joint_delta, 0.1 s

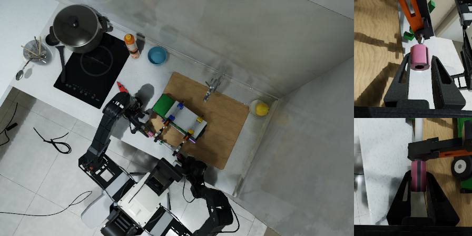R joints 48 101 -37 -40 7 -66, 263 -3 57, 22 74 -63, 92 6 39, 18. L joints 7 107 -51 36 -72 100, 250 206 57, -7 -95 -30, -92 -5 39, 24. Camera 237 8 1458, 12 10 -99, 65 -76 1

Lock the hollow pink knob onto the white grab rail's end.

R500500500500500500482 L485487518454500464476
